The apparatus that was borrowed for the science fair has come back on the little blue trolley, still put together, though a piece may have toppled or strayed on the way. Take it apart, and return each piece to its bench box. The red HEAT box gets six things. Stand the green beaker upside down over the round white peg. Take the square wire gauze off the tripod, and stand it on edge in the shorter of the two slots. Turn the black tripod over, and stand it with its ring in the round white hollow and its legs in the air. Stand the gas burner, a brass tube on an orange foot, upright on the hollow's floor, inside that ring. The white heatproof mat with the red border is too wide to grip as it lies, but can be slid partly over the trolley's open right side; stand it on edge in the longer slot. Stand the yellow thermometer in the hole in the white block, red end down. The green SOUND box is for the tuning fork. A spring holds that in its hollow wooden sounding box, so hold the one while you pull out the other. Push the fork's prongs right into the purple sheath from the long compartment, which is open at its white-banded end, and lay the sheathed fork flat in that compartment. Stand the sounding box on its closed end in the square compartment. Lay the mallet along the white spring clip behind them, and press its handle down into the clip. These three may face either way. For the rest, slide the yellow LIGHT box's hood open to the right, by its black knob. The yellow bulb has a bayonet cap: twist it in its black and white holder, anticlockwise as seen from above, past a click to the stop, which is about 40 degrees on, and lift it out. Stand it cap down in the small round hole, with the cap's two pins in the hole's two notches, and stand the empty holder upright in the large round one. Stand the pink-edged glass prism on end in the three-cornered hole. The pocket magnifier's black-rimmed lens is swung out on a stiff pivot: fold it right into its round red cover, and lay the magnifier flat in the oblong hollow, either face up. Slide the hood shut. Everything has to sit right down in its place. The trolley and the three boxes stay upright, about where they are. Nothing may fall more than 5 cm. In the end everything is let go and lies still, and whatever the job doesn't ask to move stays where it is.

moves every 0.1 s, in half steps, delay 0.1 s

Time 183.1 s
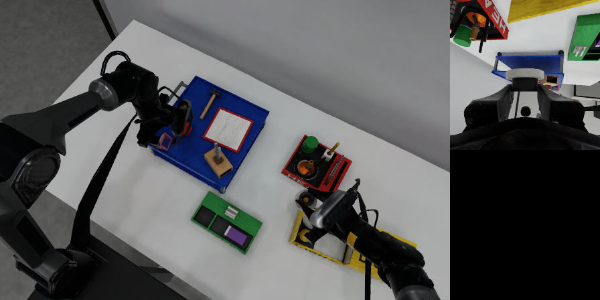C567 R547668293449555566426511434034 L455674339501600500530500595058

R542560478487510529490
R538554482487508526490
R531554489491508524490
R524548498495508519490
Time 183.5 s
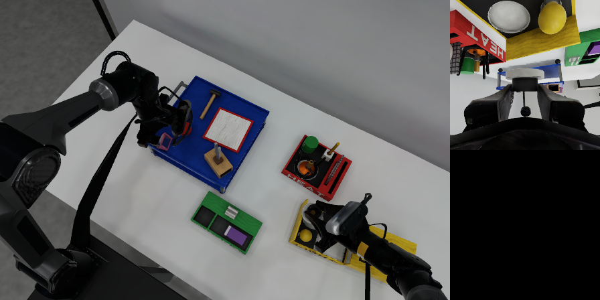C567 R554678288445554564422495438034 L455674339501600500531500595058

R521542504497506515490
R520532507500506512490
R519522510503506510490
R515518510502504503490
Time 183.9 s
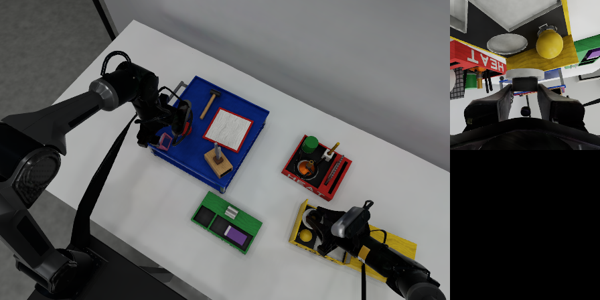C567 R556685287442551563421485440034 L455674339501600500531500595058

R514524508
R513530506
R510530506499504498490
R509520508
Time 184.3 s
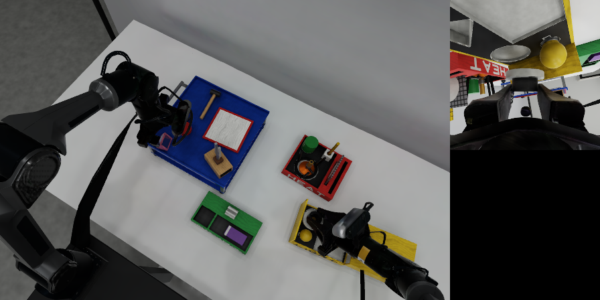C567 R557689287442551563421484441034 L455674339501600500531500595058

R511514510
R511514510
R511510510
R511504510
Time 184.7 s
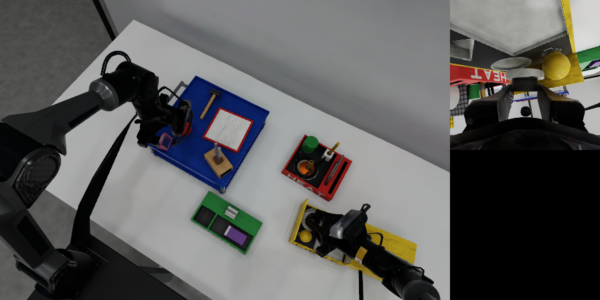C567 R557692286442552563421483441034 L455674339501600500531500595058

R512498512
R510496513
R509496511
R507498508
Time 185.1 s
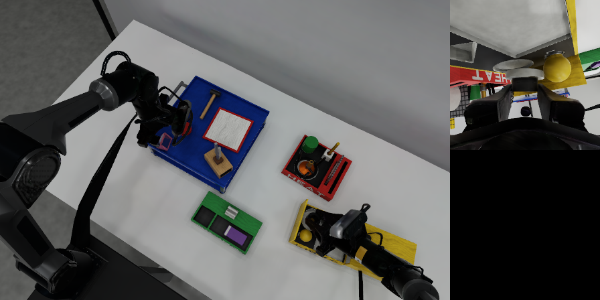C567 R557692287443552564421484441034 L455674339501600500531500595058

R505498504
R502498503
hold
hold
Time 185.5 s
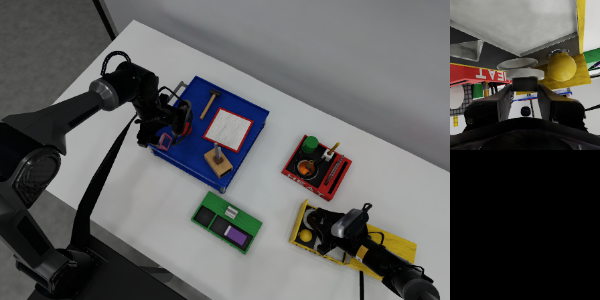C567 R558692288443551565420485442034 L455674339501600500531500595058

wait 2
R503504501
R504506502
R503508501
R502510499
R500510500
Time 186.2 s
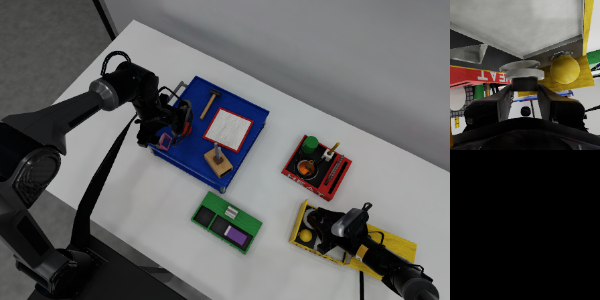C567 R559693288443551565420485442034 L455674339501600500531500595058

R500508500
R500508500
R500508500
R505506504
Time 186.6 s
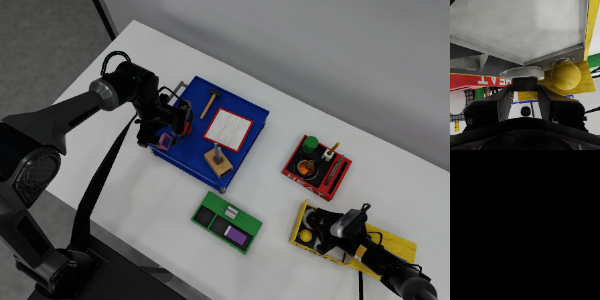C567 R559695288443551565420484442034 L455674339501600500531500595058

R508502507
R512500509
R506502503502500499490
R503502501503500498490
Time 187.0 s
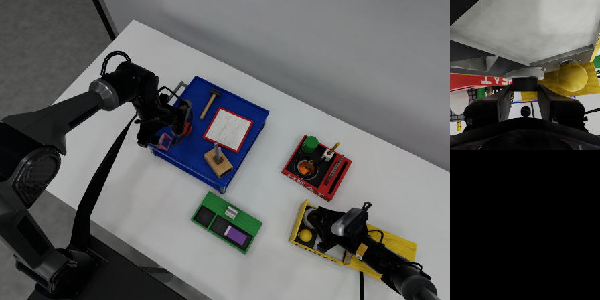C567 R560695289443551565420485442034 L455674339501600500531500595058

R502502499506502494490
R502504499508502493490
R502504499508502493490
R502504499505502493490
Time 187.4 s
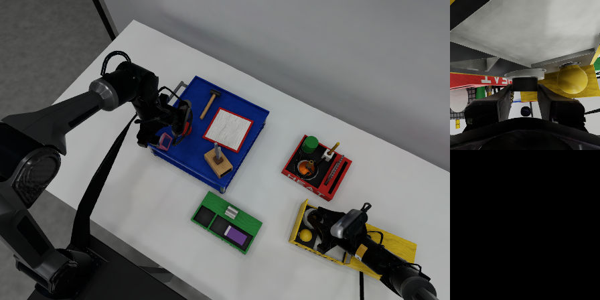C567 R560696289444550566420489441034 L455674339501600500531500595058

R502504499505502493490
R502504499505502493490
R502504499507504492490
R500504500506504490490
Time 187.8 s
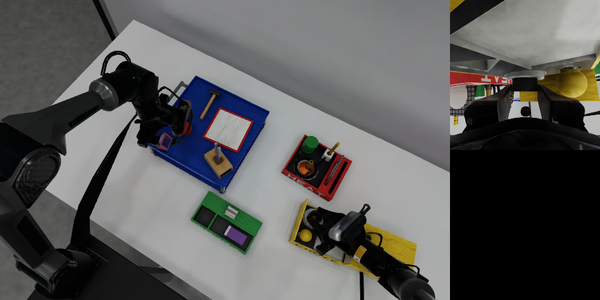C567 R559696289445549568420494440034 L455674339501600500531500595058

R499504498506502490490
R502504499504502491490
R501506497500504493490
R499506498499502494490
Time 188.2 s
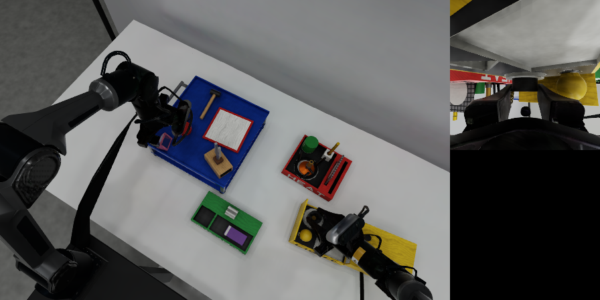C567 R559696288447547570420499441034 L455674339501600500531500595058

R501506497
R501506497
R501506497
R501506497
R501506497
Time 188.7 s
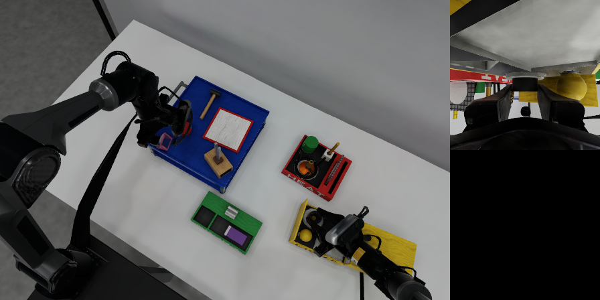C567 R559696288448547571419500441034 L455674339501600500531500595058

R501506497
R501504497
R501504497
R501504497
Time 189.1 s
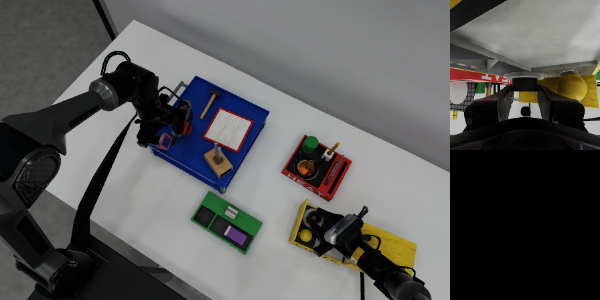C567 R559696288449549571419501441034 L455674339501600500531500595058

hold
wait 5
R499502498500500500514 L500524500502496499500
R499502498500500500509 L500546500502492499500
R499502498500500500506 L502546499502492499500
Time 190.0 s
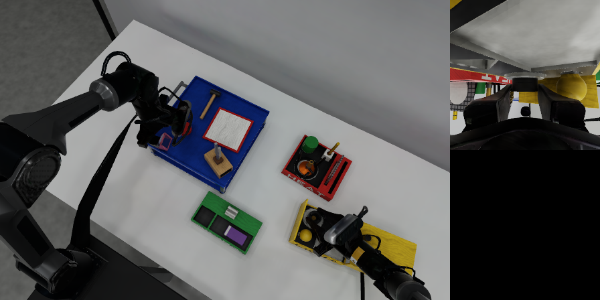C567 R559697288450550571419501441039 L455675338501600499530500595058

R504484491503500505500 L501542502502494499500
R509472483505498509500 L501532502
R513468479505498509500 L500528500
R514464480506496506500 L500518500503498501496
